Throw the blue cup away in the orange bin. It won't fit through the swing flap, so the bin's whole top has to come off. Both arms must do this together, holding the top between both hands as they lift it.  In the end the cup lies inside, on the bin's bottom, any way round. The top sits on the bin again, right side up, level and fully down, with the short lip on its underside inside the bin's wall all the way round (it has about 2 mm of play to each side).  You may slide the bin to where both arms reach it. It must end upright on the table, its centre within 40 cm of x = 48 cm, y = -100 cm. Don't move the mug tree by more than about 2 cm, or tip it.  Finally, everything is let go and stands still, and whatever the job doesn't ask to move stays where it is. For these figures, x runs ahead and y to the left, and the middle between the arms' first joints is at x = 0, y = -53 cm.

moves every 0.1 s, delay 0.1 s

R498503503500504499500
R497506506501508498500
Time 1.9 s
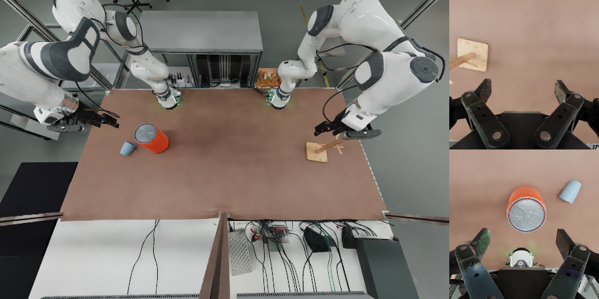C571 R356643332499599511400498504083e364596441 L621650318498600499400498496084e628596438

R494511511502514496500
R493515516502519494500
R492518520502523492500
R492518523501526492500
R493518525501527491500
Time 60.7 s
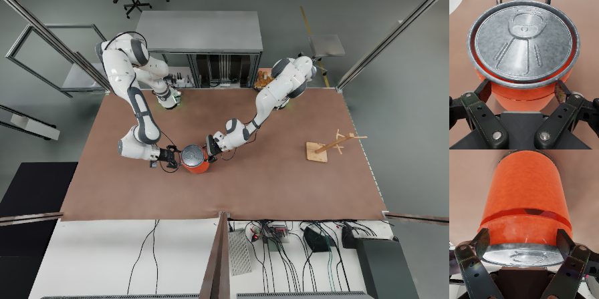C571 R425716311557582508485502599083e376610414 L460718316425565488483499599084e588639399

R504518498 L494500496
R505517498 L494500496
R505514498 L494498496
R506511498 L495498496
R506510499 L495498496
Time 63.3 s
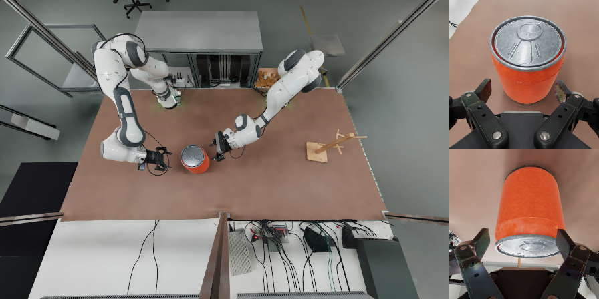C571 R412710306560580507485503599083e371611413 L473708316422561487484500599084e601628399

R481508504502497505500 L519505507501499496500
R481508504502498505500 L519504505501499496500
R481508504502498505500 L519503503501499497500
R483506502502498504500 L518502503501499497500
R487505501502499503500 L514502504501499497500
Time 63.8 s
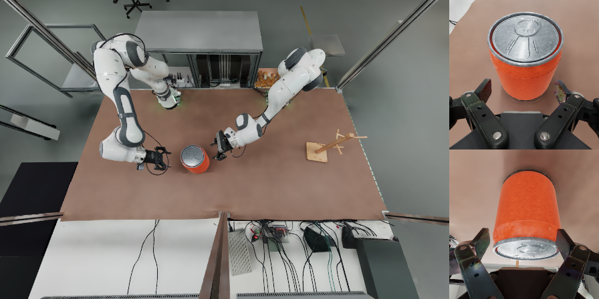C571 R409711307558581508484502599083e370610413 L475708317423563487484501599084e602626400

R493503499 L508502505
R498502498 L503502505
R501502497 L499502503
R502502498 L498501500
R502502498 L498501498
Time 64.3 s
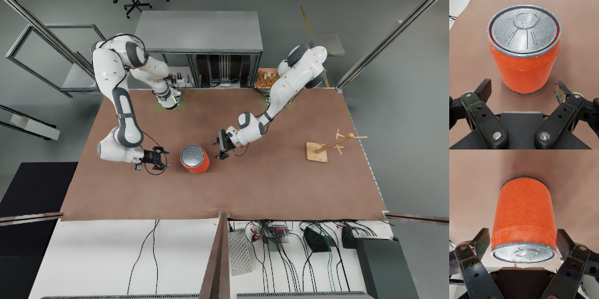C571 R406711307556582510483500598083e370611413 L479709319425565487484501599084e604623401

R502501499 L497500498
L497500498
L496500499
L496500499
L497499499
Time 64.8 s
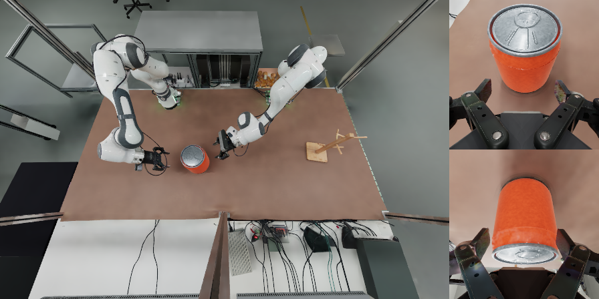C571 R407712307556582510483500599083e370611412 L479709319425565487483500599084e604623401

L497499498
L498499497
L498499497
L498499498
L498500499
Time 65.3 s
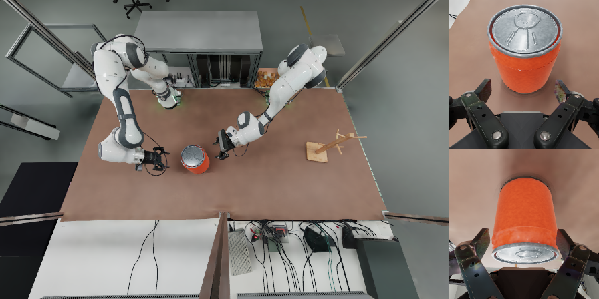C571 R407712307556582510483500599083e370611412 L478708318425565487483500599084e603624401

hold
L499502499
L499502499
L499502499
hold
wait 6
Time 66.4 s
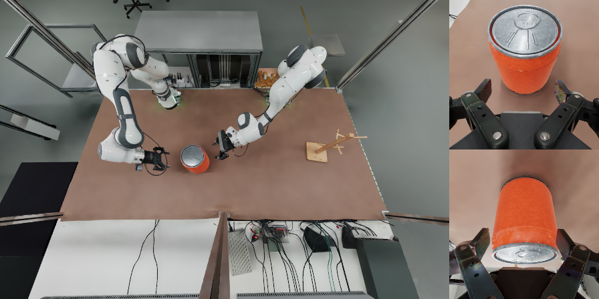C571 R407712307556582510483500599083e370611412 L478709318425565487483500599084e603624401

hold
hold
hold
hold
hold
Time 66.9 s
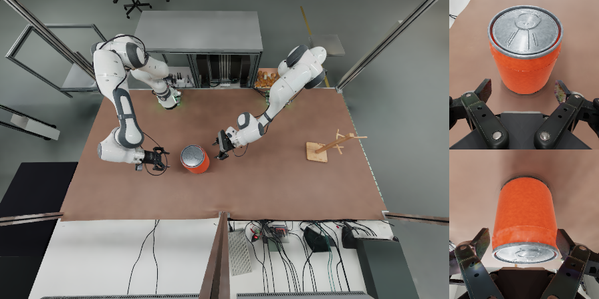C571 R407711307556582510483500599083e370611412 L478709318425564487483500599084e603624401

done
